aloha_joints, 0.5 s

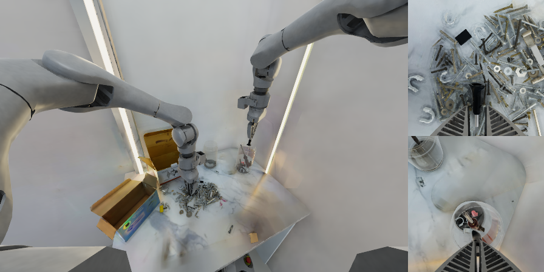R joints 63 -12 -152 -69 100 -59 39, 465 -229 260, 13 -6 -99, 70 -70 14, 4. L joints -37 25 129 -97 -136 54 27, 290 94 37, 0 0 -100, -70 -72 0, 19. Base. Camera -119 24 603, 86 0 -51, 0 -100 0
[-0.647, 0.439, 2.243, -1.692, -2.374, 0.944, 0.471, 0.16, 1.094, -0.207, -2.652, -1.198, 1.749, -1.033, 0.687, 0.03, 0.000, 0.000, 0.000]

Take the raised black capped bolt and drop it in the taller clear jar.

[-0.629, 0.428, 2.243, -1.675, -2.361, 0.942, 0.464, 0.16, 1.079, -0.214, -2.648, -1.209, 1.766, -1.025, 0.652, 0.00, 0.000, 0.000, 0.000]
